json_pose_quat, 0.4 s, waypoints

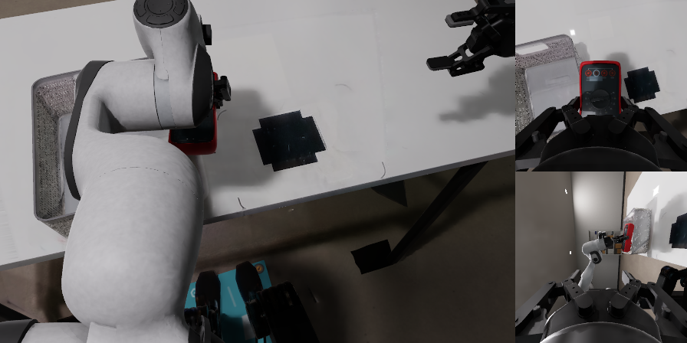R 630 -384 372, 1 100 0, 0 0 -100, 85. L 733 22 201, 30 -6 -95, -19 -98 0, 81. Camera 148 20 901, 50 -11 -86, -21 -98 0
{"right": {"position": [0.630, -0.384, 0.372], "rotation": [0.708, -0.706, 0.006, -0.003], "gripper": 0.085}, "left": {"position": [0.733, 0.022, 0.201], "rotation": [0.016, 0.984, -0.093, 0.152], "gripper": 0.081}}

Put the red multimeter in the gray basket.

{"left": {"position": [0.757, 0.195, 0.199], "rotation": [0.005, 0.988, -0.030, 0.154], "gripper": 0.042}}
